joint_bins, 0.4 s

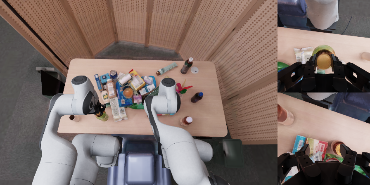R joints -9 -43 34 -164 23 112 119, 242 -146 204, -19 -7 -98, -32 95 -1, 67. L joints -2 -56 11 -165 8 96 128, 197 286 268, -24 -3 -97, -12 99 0, 29. Camera 3 18 1154, 36 1 -93, 3 -100 0

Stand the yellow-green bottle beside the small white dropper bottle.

148 153 150 130 138 167 111 200 174 146 174 139 160 139 111 1
